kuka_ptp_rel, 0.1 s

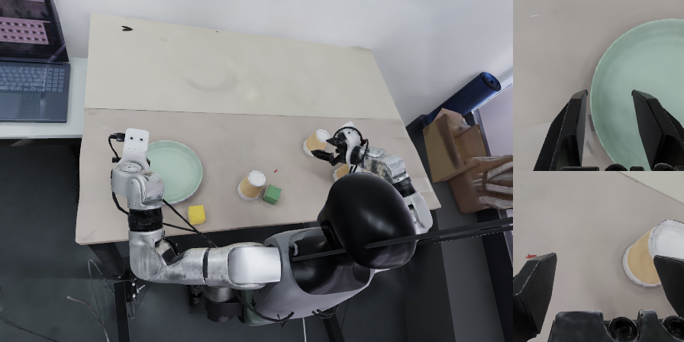R joints -38 -72 17 -7 67 50 18, 342 -179 115, 62 43 -66, 56 -83 -2, 70. L joints -18 62 24 -5 -22 77 -40, 306 338 90, 66 -4 -75, -11 -99 -4, 33. Camera -80 304 806, 42 -32 -85, -14 -95 29

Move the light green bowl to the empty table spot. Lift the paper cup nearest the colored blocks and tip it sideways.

R: PTP_REL {A1 0.54, A2 0.04, A3 -0.39, A4 0.89, A5 0.07, A6 -0.34, A7 -0.65}
R: GRIP(70.7)
L: GRIP(31.7)
